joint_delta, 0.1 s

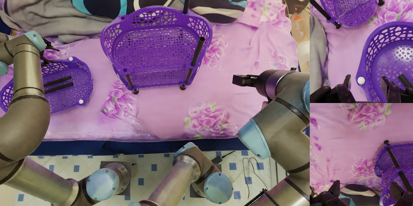R joints 44 -127 110 -96 -70 -40, 373 -294 457, 50 -2 -87, 3 100 -1, 88. L joints 118 -61 80 -108 -121 -44, 589 542 207, 22 -47 -86, -92 20 -35, 56. Camera 121 1 1034, 27 3 -96, 2 -100 -3

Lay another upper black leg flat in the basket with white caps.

R500500500500500500501 L403436481504492614500
